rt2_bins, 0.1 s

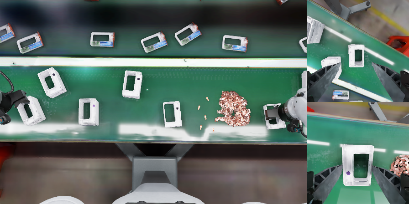R 300 -461 21, -1 0 -100, -9 100 0, 64. L 304 492 135, 0 0 -100, -48 88 0, 81. Camera 166 13 1000, 18 0 -98, 1 -100 0

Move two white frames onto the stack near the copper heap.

0 128 128 134 128 128 128 96 128 128 128 128 128 128 0
